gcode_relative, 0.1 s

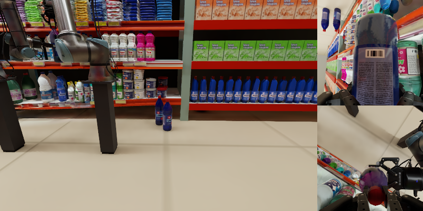R 407 159 861, 0 0 -100, -54 84 0, 30. L 417 153 714, 54 -82 -16, 84 55 2, 77. Camera -962 -732 644, 95 3 -30, 3 -100 0

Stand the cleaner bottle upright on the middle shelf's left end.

T1 G91 G1 X0.0 Y0.0 Z0.0 A0.0 B0.0 C0.0 S6.9
T2 G91 G1 X0.2 Y-0.4 Z0.0 A0.0 B-0.2 C0.0 S37.1
